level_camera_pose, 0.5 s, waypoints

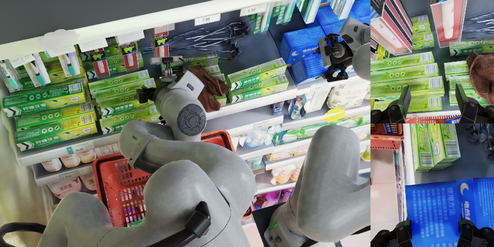R 407 1165 854, -49 84 23, -20 -36 91, 64. L -81 1106 735, -28 66 70, 96 15 24, 74. Camera 1250, 0 87 49, 100 0 0
R602791464451584523480464591064 L480776434472566570596515524074

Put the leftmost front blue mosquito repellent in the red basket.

R604786457452585521479465591024 L485766439477559577596502527074
